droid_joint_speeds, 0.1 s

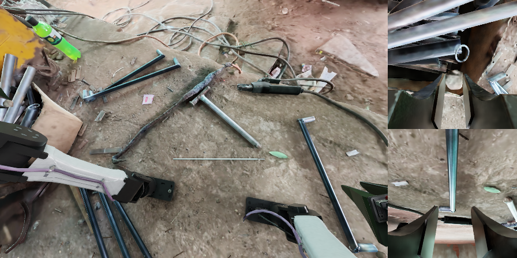R joints -73 71 53 -73 -12 87, 117 -380 118, 19 8 -98, -34 94 1, 46. L joints 66 122 130 -60 -9 -16, 194 711 225, 12 63 -77, 99 -10 7, 24. Camera 94 6 551, 28 16 -95, 17 -98 -11

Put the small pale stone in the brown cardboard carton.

[0.00, 0.00, 0.00, 0.00, 0.00, 0.00, 0.48, 0.07, 0.25, 0.21, 0.01, -0.02, 0.03, 0.76]
